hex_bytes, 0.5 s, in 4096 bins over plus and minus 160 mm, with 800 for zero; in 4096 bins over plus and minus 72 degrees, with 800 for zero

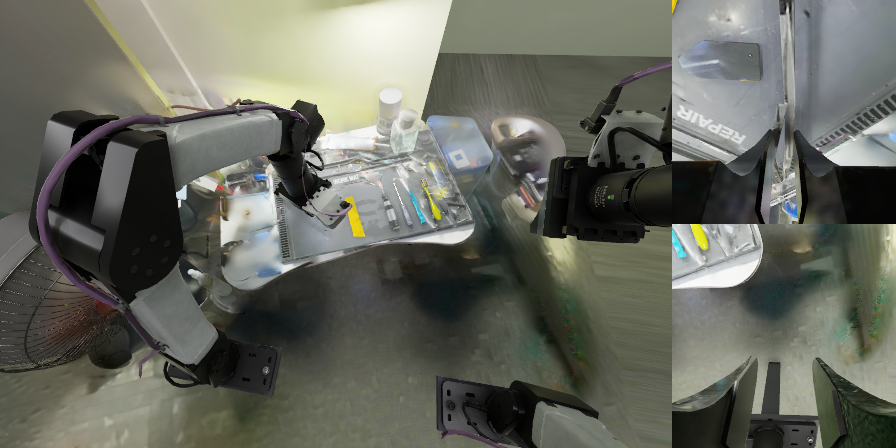R 297 381 171, 6 88 48, 99 -1 -12, 45. L -120 534 320, 12 99 -6, -65 4 -76, 15. Camera 564, -7 90 44, 100 8 0

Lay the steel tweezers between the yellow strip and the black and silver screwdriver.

8008008008008008007C094A6E176D8497C4496FFF
